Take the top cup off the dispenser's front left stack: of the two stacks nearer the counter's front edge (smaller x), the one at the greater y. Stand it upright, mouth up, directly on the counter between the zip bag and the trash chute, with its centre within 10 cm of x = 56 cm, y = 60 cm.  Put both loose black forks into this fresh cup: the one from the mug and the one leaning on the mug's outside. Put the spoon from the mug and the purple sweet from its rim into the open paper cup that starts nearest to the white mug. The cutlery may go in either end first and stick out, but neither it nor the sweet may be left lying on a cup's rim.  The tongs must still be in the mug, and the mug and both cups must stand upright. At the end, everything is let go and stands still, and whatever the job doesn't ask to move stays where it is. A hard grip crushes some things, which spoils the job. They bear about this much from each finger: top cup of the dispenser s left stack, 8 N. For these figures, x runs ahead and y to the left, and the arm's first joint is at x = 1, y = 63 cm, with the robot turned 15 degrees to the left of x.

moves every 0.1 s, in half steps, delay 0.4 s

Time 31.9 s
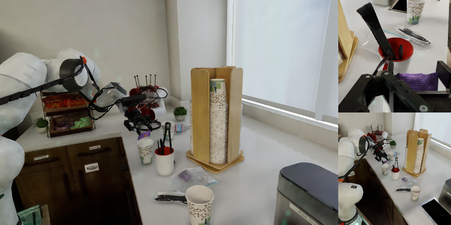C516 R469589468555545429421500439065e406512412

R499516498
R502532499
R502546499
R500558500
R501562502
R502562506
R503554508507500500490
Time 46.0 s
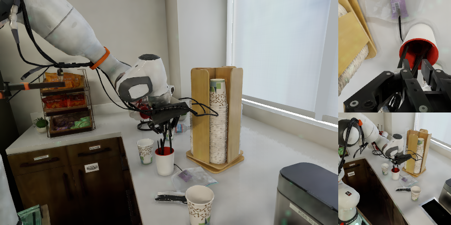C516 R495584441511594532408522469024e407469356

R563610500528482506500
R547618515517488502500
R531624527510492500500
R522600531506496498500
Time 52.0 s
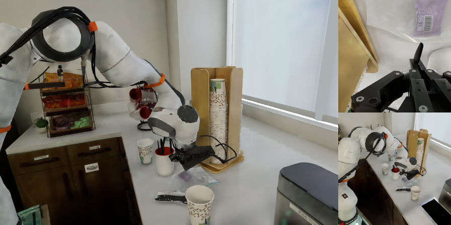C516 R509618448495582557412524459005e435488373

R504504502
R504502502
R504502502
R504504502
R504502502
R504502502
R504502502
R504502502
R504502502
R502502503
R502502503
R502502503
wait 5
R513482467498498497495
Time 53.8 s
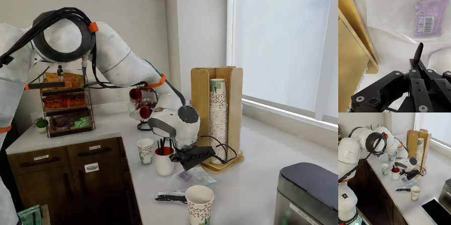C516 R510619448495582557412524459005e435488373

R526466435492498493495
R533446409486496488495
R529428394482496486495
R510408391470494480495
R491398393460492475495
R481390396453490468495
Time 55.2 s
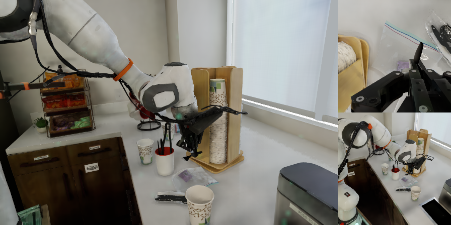C516 R521594415517597514428523434004e418474360

R482458388453486463495
R485466388455488464495
R484472391458488465495
R482492421474492477495
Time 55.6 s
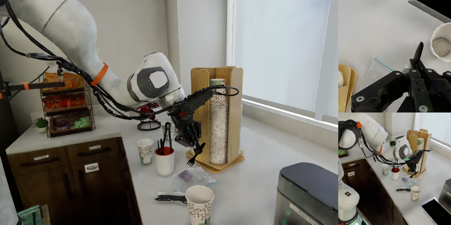C516 R523582398540591489439517423004e409469350

R480510447489494489495
R477514477
R479510496
R479506509507500500495
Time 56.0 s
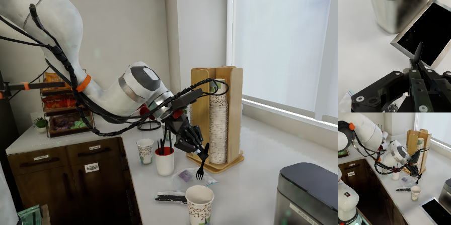C516 R525576379558575468448505415004e404467344

R479504511507500500495
R479504511507498500495
R479504511507498500495
R480502513506498501495
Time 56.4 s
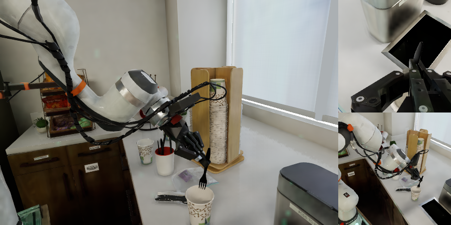C516 R525577371563569464450501414004e403467343

R484500512506498501495
R489498511
R495500506
hold
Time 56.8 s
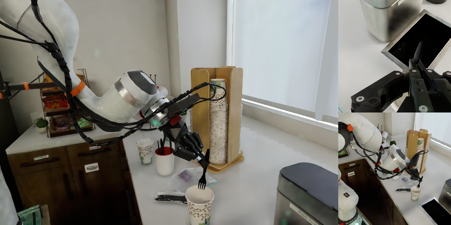C516 R525578371563569464449502414004e403467343

hold
hold
hold
hold
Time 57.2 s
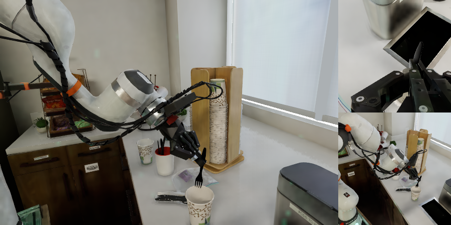C516 R523577373563570466450504413004e401467341

hold
hold
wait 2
R504524502
R505546504
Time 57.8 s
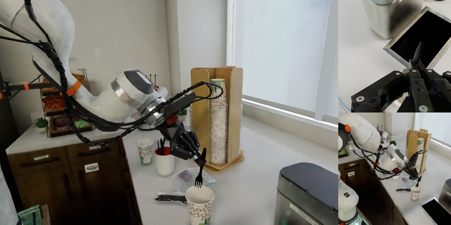C516 R523577372563570466450504414004e401467341

R505578504
R507600502
R508616501
R510622500
R514602502
R518582504
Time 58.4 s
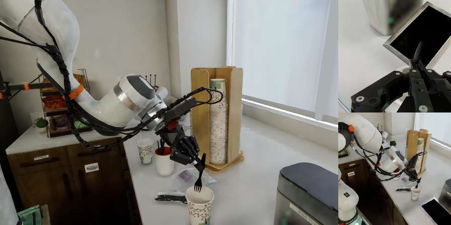C516 R522584373562571467450504414004e404468344

R522552506
R522530506
R521512504
R518504504
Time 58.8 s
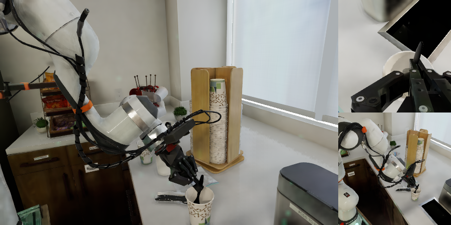C516 R520600372562571466449503414004e413470352

R515500503
R515500503
R512500503
R512500503
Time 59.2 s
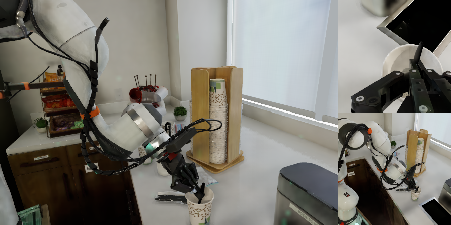C516 R521606372561571465449503414004e418473356

R511502501
R508502501
R504502499
hold
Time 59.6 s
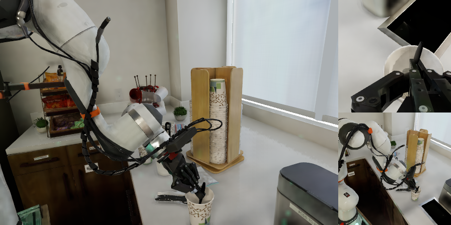C516 R522606373562570466449503414004e418473356

hold
hold
hold
hold
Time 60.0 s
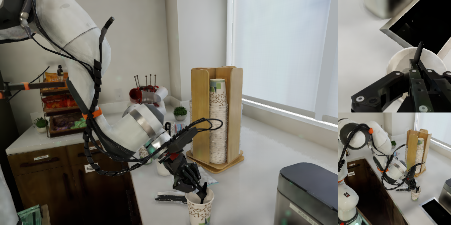C516 R523606373563570466450503414004e419473357

hold
R498498501500500500523
R498498501500500500523
R498498501500500500522
R500498500500500500512
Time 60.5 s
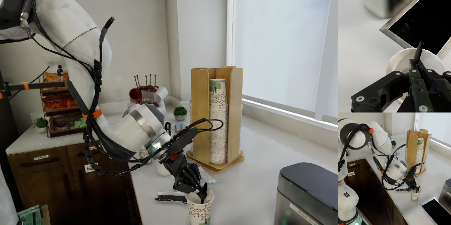C516 R523606373563570466450503414004e419473357

hold
hold
hold
hold
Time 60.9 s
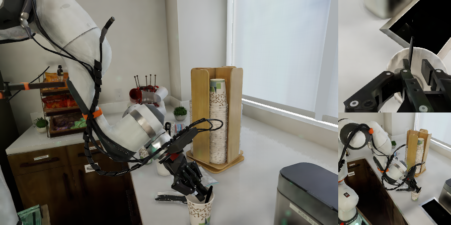C516 R523606373563570466450503414026e419473357

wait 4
R492484503
R486468505
R479450509
R472436506
R462420504
R457408500
R444426528509520505500
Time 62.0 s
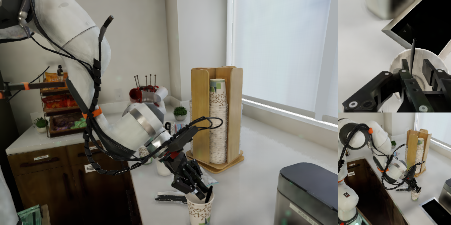C516 R524604374564570467450505413027e418473356

R431448558522538509500
R424472584533552513500
R425486596535556516500
R433490600537560515500
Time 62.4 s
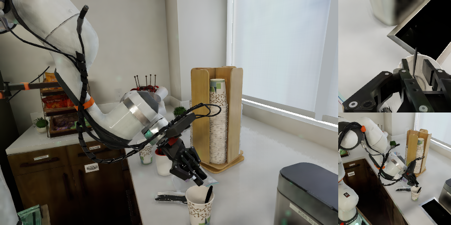C516 R522593377564570468450507414027e411470351

R440488599538564513500
R441490601538564513500
R441494604539564515500
R440498609537564515500
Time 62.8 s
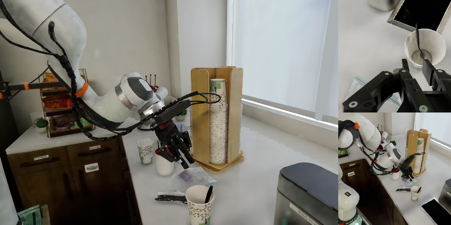C516 R513587390552580469430519431027e405468349

R440502612535564516500
R438506619535562516500
R437510624533560517500
R435514628532556516500
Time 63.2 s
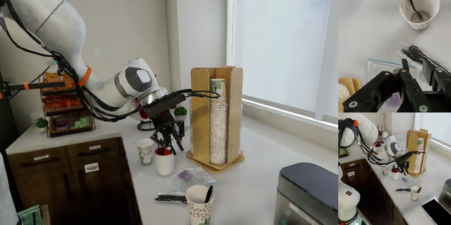C516 R506584405540588475414527457027e404468350

R433514633531554517500
R431516637531554517500
R431516639532554516500
R442524628528548514500
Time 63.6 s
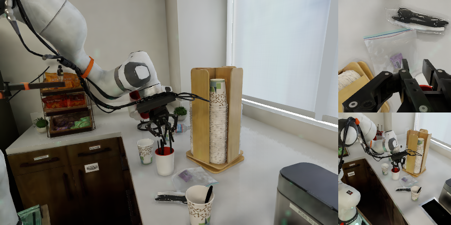C516 R496583425527595488404527494027e405469354

R451532613525542513500
R473550576516528511500
R488564547509518508500
R496556524502510506500
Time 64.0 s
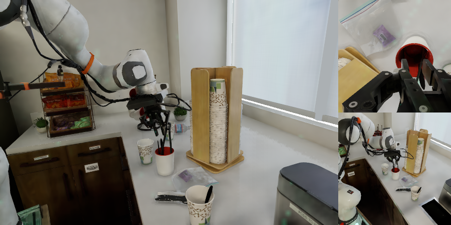C516 R488582442520598498404520521027e406470359

R495542514499506506500
R495526509499504506500
R495516509
R493512508
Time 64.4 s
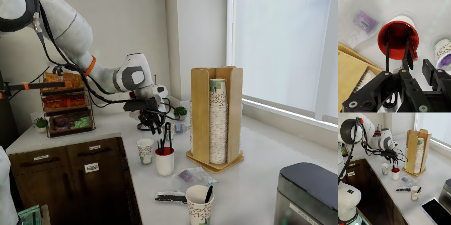C516 R483585455517598507408514538027e407472364

R493514508
R494514505
R495512504
R497506502
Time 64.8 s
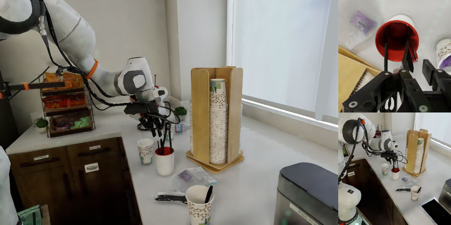C516 R483589456517598507409513539027e409473366

hold
hold
R498498497
R498498497
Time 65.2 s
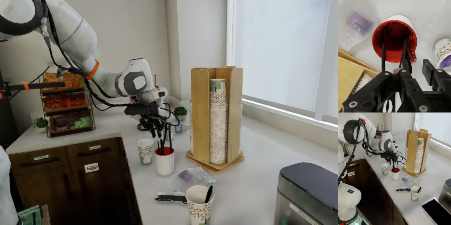C516 R482591457515599507409511540027e409473367

R496498495
R496498495
R496498495
R498498497
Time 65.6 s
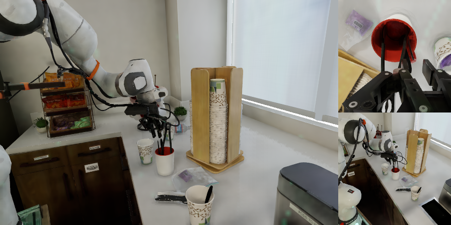C516 R482591457515599507409511540027e409473368

R498498497
hold
hold
hold
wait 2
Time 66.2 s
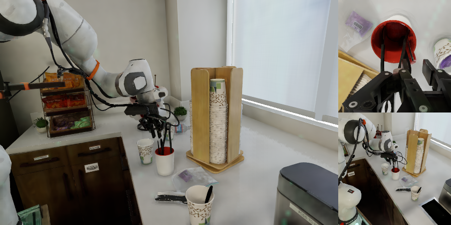C516 R482591457515599506409511540027e409473368

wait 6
R496520485
R495538474
R499550476
R505554486
R510550497
R516548505505500496500
R518542507505500496500
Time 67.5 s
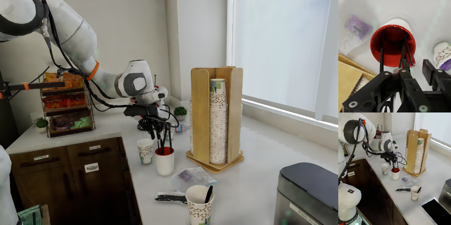C516 R481593455514599505409511540027e409473368

R519536508505500496500
R516526508505500496500
R516518508505500496500
R516514508505500496500
